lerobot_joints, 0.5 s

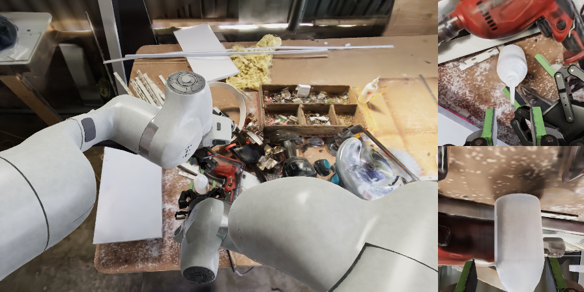R joints 32 14 14 -144 -116 137 -28, 432 6 74, 80 -1 -60, -1 100 -3, 66. L joints -19 4 -14 -125 1 128 14, 452 12 199, -1 0 -100, -73 -69 0, 34. Camera 132 -32 886, 48 -2 -88, -5 -100 0
{"right_j1.pos": 32.1, "right_j2.pos": 14.5, "right_j3.pos": 13.9, "right_j4.pos": -143.6, "right_j5.pos": -116.3, "right_j6.pos": 136.7, "right_j7.pos": -28.2, "right_grip.pos": 75, "left_j1.pos": -19.1, "left_j2.pos": 3.5, "left_j3.pos": -13.8, "left_j4.pos": -125.2, "left_j5.pos": 1.0, "left_j6.pos": 127.8, "left_j7.pos": 13.9, "left_grip.pos": 38}

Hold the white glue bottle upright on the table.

{"right_j1.pos": 31.3, "right_j2.pos": 20.1, "right_j3.pos": 13.3, "right_j4.pos": -139.5, "right_j5.pos": -120.3, "right_j6.pos": 136.1, "right_j7.pos": -24.4, "right_grip.pos": 75, "left_j1.pos": -19.1, "left_j2.pos": 3.5, "left_j3.pos": -13.8, "left_j4.pos": -125.2, "left_j5.pos": 1.0, "left_j6.pos": 127.8, "left_j7.pos": 13.9, "left_grip.pos": 39}
